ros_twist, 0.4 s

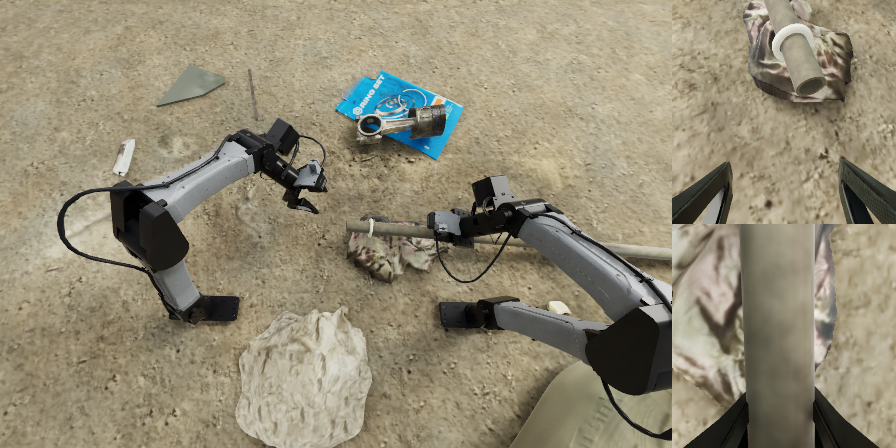R 228 -296 69, 5 39 -92, 100 -6 3, 33. L 307 62 131, -28 -69 -67, -95 28 10, 71. Camera 51 0 722, 30 2 -96, 2 -100 -1

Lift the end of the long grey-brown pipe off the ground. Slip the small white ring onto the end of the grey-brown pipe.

right_twist: {linear: {x: 0.007, y: 0.005, z: 0.004}, angular: {x: 0.05, y: -0.04, z: 0.01}}
right_gripper: {position: 0.054}
left_twist: {linear: {x: 0.003, y: 0.002, z: 0.005}, angular: {x: -0.01, y: -0.01, z: 0.00}}
left_gripper: {position: 0.072}
